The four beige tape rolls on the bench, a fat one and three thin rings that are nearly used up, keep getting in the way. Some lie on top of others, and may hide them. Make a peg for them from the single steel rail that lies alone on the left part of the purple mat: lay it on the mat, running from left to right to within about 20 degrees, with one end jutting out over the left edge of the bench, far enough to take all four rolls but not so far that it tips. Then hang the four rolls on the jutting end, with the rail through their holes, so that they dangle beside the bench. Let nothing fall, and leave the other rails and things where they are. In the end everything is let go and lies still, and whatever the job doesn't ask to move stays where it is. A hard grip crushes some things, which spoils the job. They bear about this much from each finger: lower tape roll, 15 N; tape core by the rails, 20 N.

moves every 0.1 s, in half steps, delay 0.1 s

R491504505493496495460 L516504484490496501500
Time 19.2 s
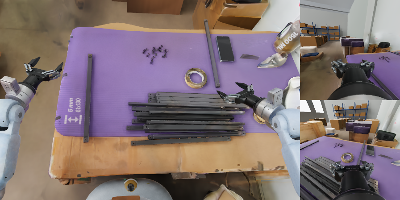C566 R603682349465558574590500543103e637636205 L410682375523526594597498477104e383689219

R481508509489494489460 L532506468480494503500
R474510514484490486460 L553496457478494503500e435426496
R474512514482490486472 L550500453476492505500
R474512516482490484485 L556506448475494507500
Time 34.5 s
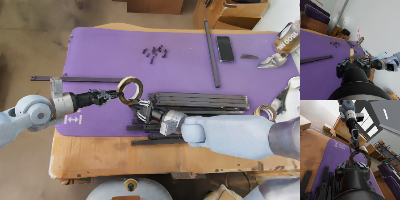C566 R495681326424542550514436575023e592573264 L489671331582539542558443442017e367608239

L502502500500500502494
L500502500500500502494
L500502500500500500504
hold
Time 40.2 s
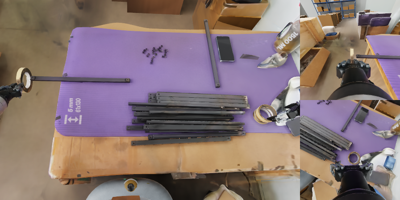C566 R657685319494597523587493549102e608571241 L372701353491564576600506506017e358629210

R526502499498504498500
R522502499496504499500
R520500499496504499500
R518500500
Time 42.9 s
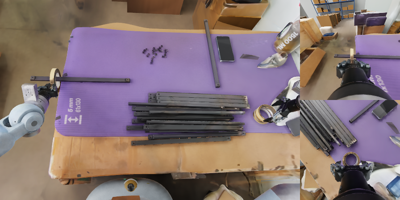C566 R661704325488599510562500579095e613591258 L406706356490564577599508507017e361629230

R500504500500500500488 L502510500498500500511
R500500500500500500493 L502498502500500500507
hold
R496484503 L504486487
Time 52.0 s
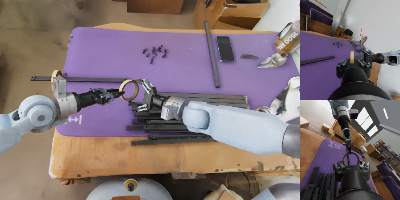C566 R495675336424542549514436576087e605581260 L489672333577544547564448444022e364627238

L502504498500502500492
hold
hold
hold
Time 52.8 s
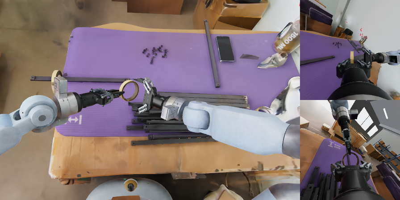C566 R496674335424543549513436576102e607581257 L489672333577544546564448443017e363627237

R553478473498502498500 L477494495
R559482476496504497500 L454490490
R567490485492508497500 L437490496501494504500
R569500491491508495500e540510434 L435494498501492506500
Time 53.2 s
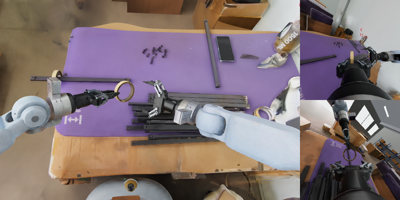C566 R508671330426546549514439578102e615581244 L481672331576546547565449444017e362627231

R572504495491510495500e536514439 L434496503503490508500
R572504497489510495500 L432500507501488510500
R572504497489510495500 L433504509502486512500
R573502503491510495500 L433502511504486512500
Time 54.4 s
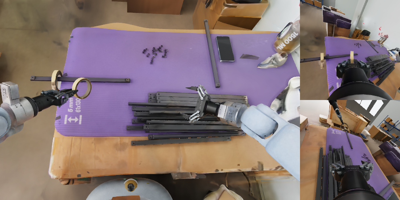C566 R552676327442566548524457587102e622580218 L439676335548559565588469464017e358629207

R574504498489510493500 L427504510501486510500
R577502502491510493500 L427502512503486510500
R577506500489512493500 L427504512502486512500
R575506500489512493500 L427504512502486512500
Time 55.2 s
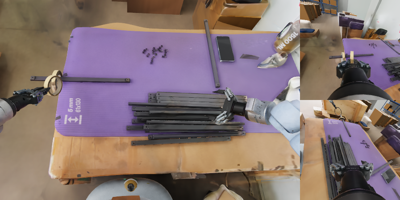C566 R581679326454578543532470590102e619576215 L410679338524564573597486481017e359631199

R576506498489510493500 L427506510501486510500
R578508498489510493500 L425506510501486510500
R576508498489510493500 L424508508502486512500
R576508498489512493500 L426508508502486512500
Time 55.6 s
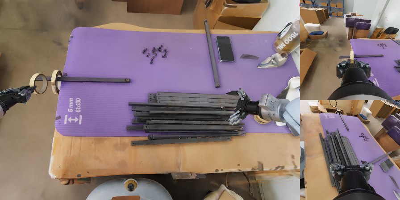C566 R596680325460583539537475590102e618575216 L395680339512565575599494490017e359631197

R576506498489512493500 L429512509501486510500e500486498
R576506498489510493500 L427512512501486510500e500486500
R578508498489510493500 L429524515500486512500
R576508498489510495500 L436528522501488510500
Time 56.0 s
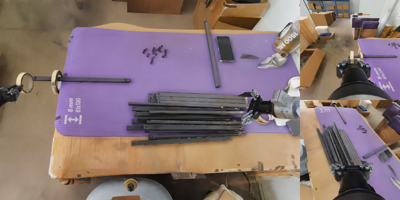C566 R611682324467588534542481589102e618575220 L381683342499565576600503499017e359629198

R576506498489512495500 L451538529501490508500
R576506498489512493500 L456548532499490506500
R574506498489510493500 L472556536499494504500
R574506498489510493500e509518521 L481558539501496504500
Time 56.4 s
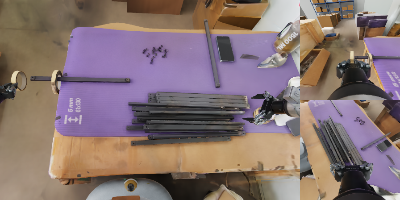C566 R625684323472592528547487587102e618576224 L373692348492564577600507505017e358630204

R576506498491510493500e511520521 L491556536
R575504500491510495500 L498552533
R576506498489510493500 L496530519
R576506498489510493500 L497512504
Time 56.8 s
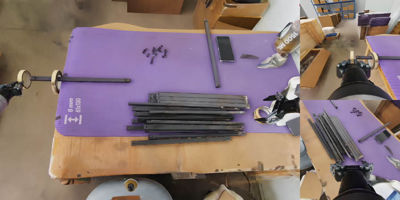C566 R640685322478595523552492585102e620580230 L373701354491564576600508505017e358630211

R576506498489510493500 L494500503
R574506498491510493500 L496498503
R546502500496506497500 L496498503
R538502501496504499500 L496498503
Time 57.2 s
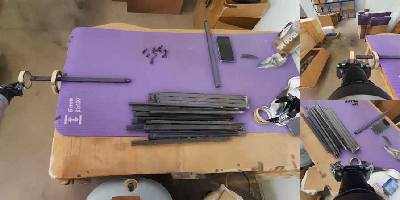C566 R653686321483597517557495582102e620583237 L372701354491564576600508505017e358631212

R542504500496504497500
R544504500496506497500
R530502500496504499500
R524500501498504498500
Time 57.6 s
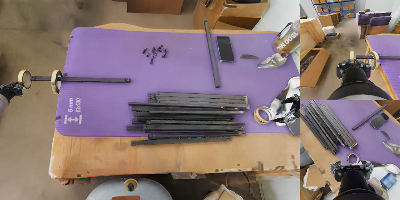C566 R660687321485598514559498581102e620586241 L372701355490564576599508506017e358631212

R522500499498504498500
R520502499
R518502500498502498500
R516500500
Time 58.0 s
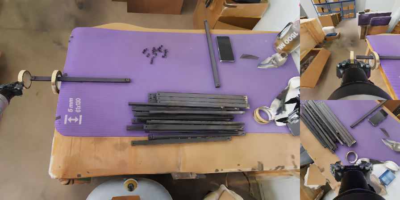C566 R664688320486598512561499579102e621588243 L372701355490564576599508506017e358631212

R514500500498502498500
R514500500
R510500501
R504498503e493498511
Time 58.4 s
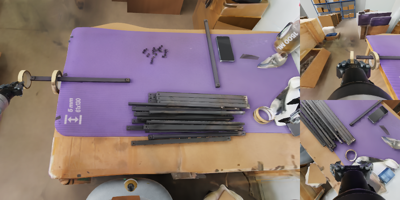C566 R667688320487598511561499579102e620589245 L372701355490564576599508506017e358631212

Re493496509
R504500497
hold
hold
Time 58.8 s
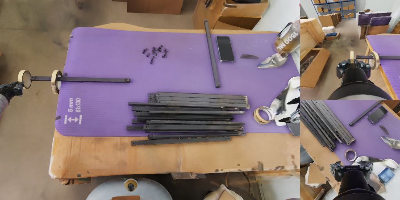C566 R667688320487598512561499579102e620590247 L372701355490564576599508506017e358631213

hold
R489518509500500502500 L523502503
R477536521501500504500 L547504506
R471552522501500506500 L573508506
R472558520501500506500 L579508504
R483560508 L581510501
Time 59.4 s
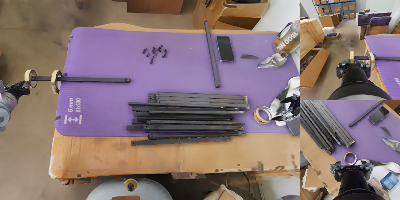C566 R662697325484598513561500579102e620593249 L382702356489563577599509507017e359631217

R492558501 L581510501
R497548496 L571512501
R497540496 L563514500
R498524498500500502484 L538522497
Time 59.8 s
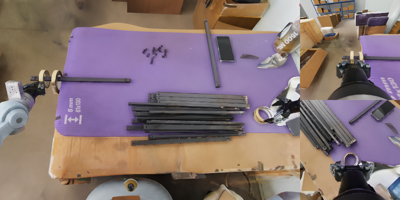C566 R662706325483598513561500579102e621597251 L395703357489563577599509507017e360633223

R498510498500500502484 L522528497
R500504502500500500478 L506522497498500500514
R500502502500500500486 L502512498498500500510
R500500502500500500492 L500502498500500500506
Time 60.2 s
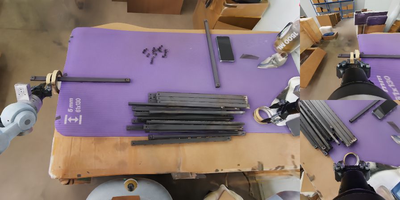C566 R661708324483598512561501579079e621598252 L398707357490564576599508506027e360634226

R498496502 L499502496
R496478503 L502492484
R495458505 L504480471
R487446512 L507470465
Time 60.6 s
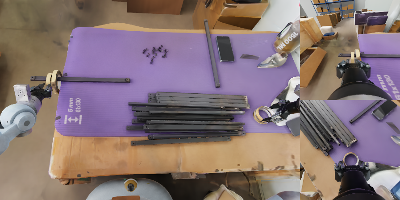C566 R661704325483598512561501579078e621596251 L398706354490564576599508506027e360633223

R482444515 L511462462
R478450515 L509464464
R478456515 L510468468
R487478508 L508482483
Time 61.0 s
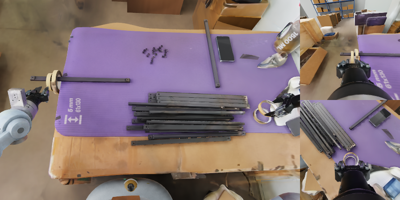C566 R657694328483598513561501579078e619592251 L399699347490564576599508506027e359631217

R496494503 L505492493
L504498497
hold
hold
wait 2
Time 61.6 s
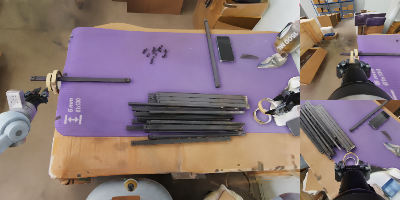C566 R656693329483598513561500579078e618590251 L400699346490564576599508506027e359631215

hold
hold
R476498501502498502500 L510496499500502498520
R452494502506496503500 L520492495499504496520
R434490503511492505500 L529488494499508492514
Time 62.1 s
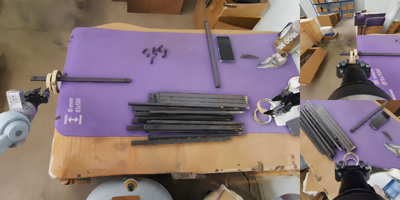C566 R652693329482597515561499580078e618588248 L401698346492564576600507505043e358631215

R428490501511490505500 L535486493499510492500
R426492502509490507500 L536484495501508492500
R426492504511490507500 L537486493501510492500
R428492503511490505500 L535486493499510492500
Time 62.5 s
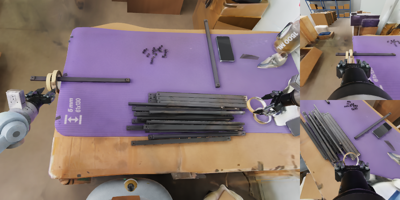C566 R638691330477595521556495583078e618583241 L409695344501565576600501498046e358631213

R428490501511490505500 L535486493499508492500
R428490501511490505500 L537484493501510490500
R428490501511490505500 L537486491499510490500
R428492501511490505500e509496464 L533486494499508492500
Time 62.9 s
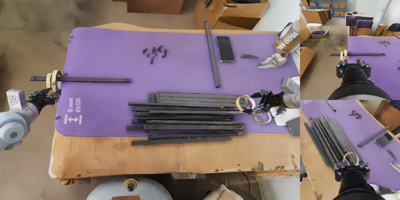C566 R624690331472592527551490586078e618580234 L416693343510565575599494491046e358630212

R428492501511490505500e509500464 L538486495501510492500
R424490504513490506500 L537488493499510492500
R426488504513490506500 L535486491499510492500
R428490501511490507500 L535484493501510490500
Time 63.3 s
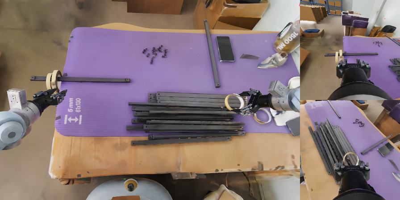C566 R610688331467589533546485587078e620579228 L424690341520565574598488484046e358630212

R428492501511490505500 L535486493501510490500
R428492503513490504500 L535488493499510492500
R426490502513488506500 L535486493499510492500
R426490502511488507500 L537484493499510490500
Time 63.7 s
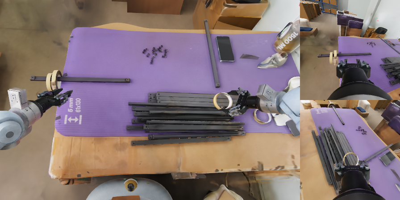C566 R596687332462584537541479589078e620579225 L431687340529563572596481477046e358630211

R426488504513490504500 L537486493499510490500
R426488504513490504500 L535486493501510492500
R426490502511488507500 L535488493501508492500
R428490503513490506500e513516492 L535488493499508492500
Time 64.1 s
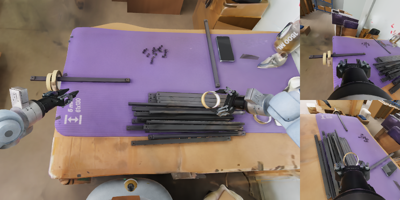C566 R581685333456580541536473590078e621580223 L438685338538562569593475472046e358630212

R428490503513490504500e513518492 L539486493499510490500
R426488502513490504500 L537484493499510490500
R428488503513490504500 L534486496499510492500
R427492499511490507500 L534486496501510492500
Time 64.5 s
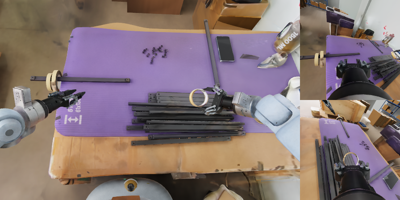C566 R567683334451574546531466589078e623583223 L446682336547559565588469465046e358630213

R426492502511490507500 L534486496501510490500
R428492501511490505500 L534488496499508490500
R427490499513488504500 L532488496499508492500
R427490499513488506500 L534486496499510492500
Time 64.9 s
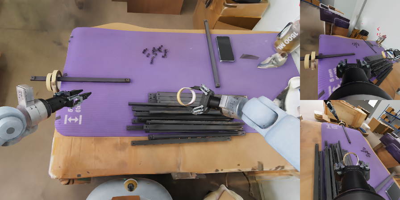C566 R553681334445568548527460588078e624585226 L454679334555556561583463459046e359630215

R427492499511490507500 L534486496499510492500
R428492501511490505500 L534486496501508490500
R425492500511490505500 L534488496501508490500
R427492499511490505500e500514530 L533490494499510492500
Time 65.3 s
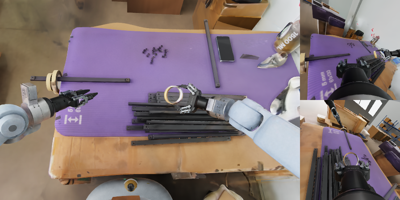C566 R539680335439562550523454586078e624587231 L461676333563552557578457453046e359631218

R427494499511490505500e498514533 L533490494499510492500
R430492501513490504500 L534488496499508490500
R429492499511490505500 L534488496499508490500
R427492499511490505500 L534488496499508492500
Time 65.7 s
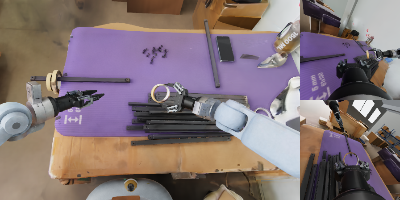C566 R524678336434555551520447583078e622588238 L469673331570548552571452449046e359631221

R427492499511490505500 L534488496499508492500
R427494497511490505500 L534486496499510490500
R429492499511490505500 L532488496499508490500
R455496498506492503500 L516494500499504496500
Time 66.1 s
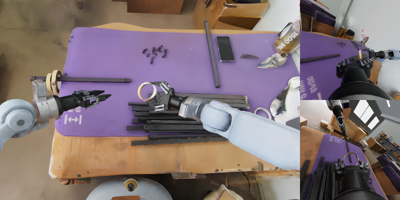C566 R510677336429549551517442579078e618587247 L476671330576544547565447445046e360631225

R464496499506494503500e491508523 L516496498499504496500
R460494503506496503500 L520494499499504494500
R460494501506494503500 L520494499499504494500
R472496500504496501500 L512496498
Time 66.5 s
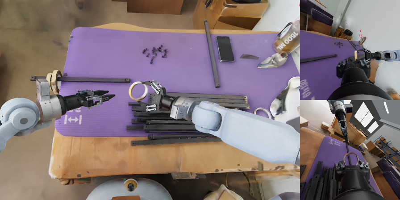C566 R503676336426545550515439578078e615588253 L480669329579542544561445443046e360631227

R478496501504496501500 L508496501500502498500
R478494501 L508496501
R482496502 L508498501500502498500
R482496502502498502500 L506498501500502498500
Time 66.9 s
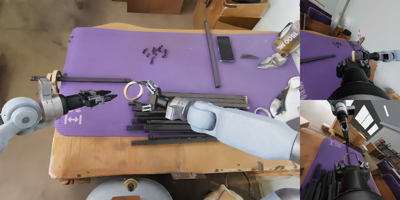C566 R499676336425544549514438577078e613588256 L481669328580541543560445442046e361632228

R484496504504498501500 L506498501
R484496502 L506500501500502498500
R482494500504498501500 L506498499
R488496502 Le501490504
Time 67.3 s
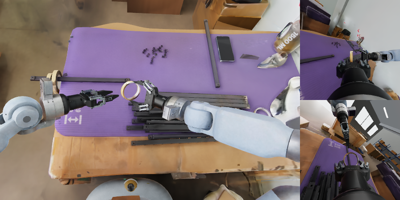C566 R496675337424542550514436576078e612588258 L483668328581540542558444441046e361631229

R496500501 Le500490502
hold
R498496500
R498496500
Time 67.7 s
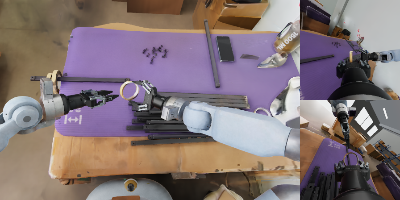C566 R495675336424542550514436575078e611588258 L483668328581540542558444441046e361631230

R498496500
R498496500
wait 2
L511508509
L520514515502500502500
L518516512
L513514510
L511512511
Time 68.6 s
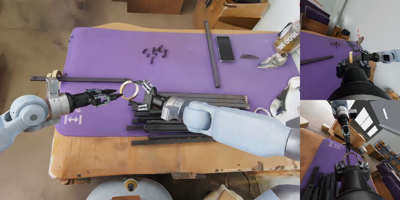C566 R495675336424542550514436575078e611588258 L487670331581540542558445441046e362631234

L509512509500500502500
L507510507
L509510507501498504500
L507508505
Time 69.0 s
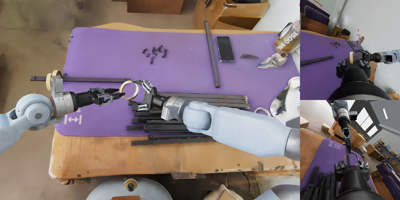C566 R495675336424542550514436575078e611588258 L489672333580541543560446441046e363631237

L506504501500500500477
L504504499500500500477
L504504499500502500474
L502504502500500500486e503488506
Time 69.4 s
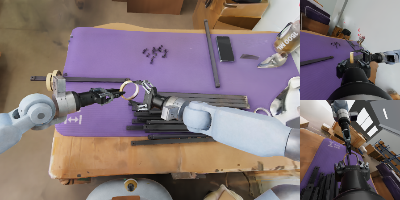C566 R495675336424542550514436575078e611588258 L490672333581541543559446440022e364631238

L500504502498500500492e501488504
hold
hold
hold
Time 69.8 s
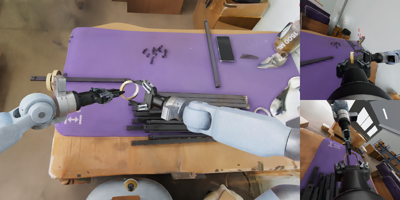C566 R495675337424542550514436575078e611588258 L490672333580541543559445441017e364630239

L500502498500500500507
R500500500500500500525
R502500498500500500525
R518488485498500500518
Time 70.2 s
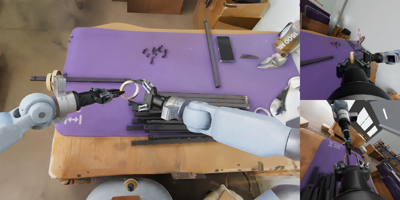C566 R495675336424542550514436575098e613588256 L490672333580541543559445441017e364630238

R535476473498500498506
R553478473498504498500 L477496495
R561484476496506497500 L455492492500498502500
R568498483491506495500 L435494498501494506500
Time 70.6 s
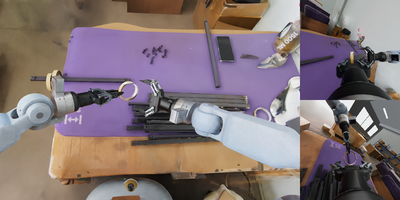C566 R505671331425545550514438577102e619588246 L485672332580542543560445442017e363630235

R572502493490508497500 L433494499503494508500
R574508498489510495500e538528438 L430498503503490508500
R575508500489510495500 L430502507501486510500
R573506501491510495500 L432504507502486512500
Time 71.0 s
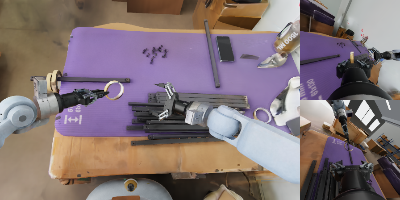C566 R519672329429551549516443581102e626592233 L471673332574547549567450446017e360629224

R575510502491512495500 L432502507504488512500
R575508500489510495500 L431504509502486512500
R575508500489510495500 L431504509502486512500
R575506504489512495500 L432502507502488512500
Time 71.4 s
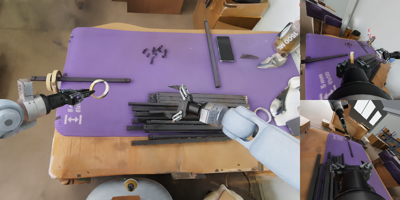C566 R534674328435557550519449584102e630596222 L457674334565552556576457452017e359629216

R575510500489510495500 L431504509502486514500
R577508500489510495500e505504465 L429504509504486514500
R577510500489512495500e500498470 L430504507504486512500
R575508502489512495500 L430506507502486512500
